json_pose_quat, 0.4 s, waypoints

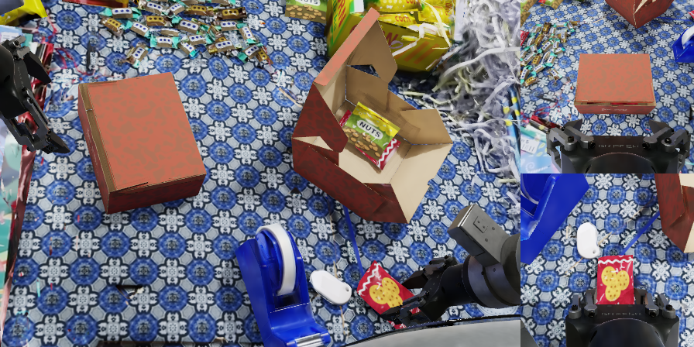R 249 -232 14, 17 17 -97, 71 -71 0, 57. L 467 220 132, 11 -51 -85, -98 -21 0, 101. Camera 7 217 855, 45 -28 -85, -13 -96 25
{"right": {"position": [0.249, -0.232, 0.014], "rotation": [0.048, -0.917, -0.381, -0.112], "gripper": 0.057}, "left": {"position": [0.467, 0.220, 0.132], "rotation": [0.171, 0.751, -0.603, 0.209], "gripper": 0.101}}

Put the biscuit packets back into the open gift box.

{"right": {"position": [0.246, -0.238, 0.035], "rotation": [0.044, -0.917, -0.381, -0.109], "gripper": 0.052}, "left": {"rotation": [0.171, 0.750, -0.604, 0.208], "gripper": 0.102}}
